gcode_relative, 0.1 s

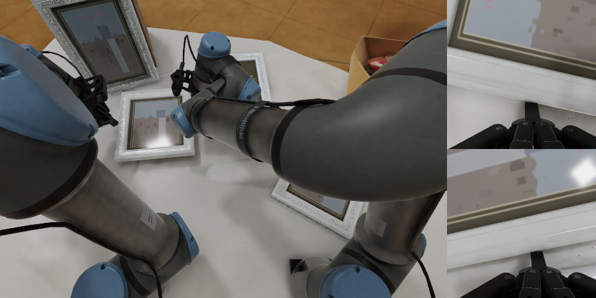R 522 109 56, -3 26 -96, 99 -10 -6, 0. L 494 397 60, 3 -27 -96, -95 -31 6, 0. Camera 72 0 745, 43 2 -91, 1 -100 -1

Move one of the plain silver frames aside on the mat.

T1 G91 G1 X-6.1 Y13.3 Z0.1 A0.0 B0.1 C1.0 S0.0
T2 G91 G1 X-10.2 Y12.9 Z0.1 A-0.1 B0.0 C0.9 S0.1
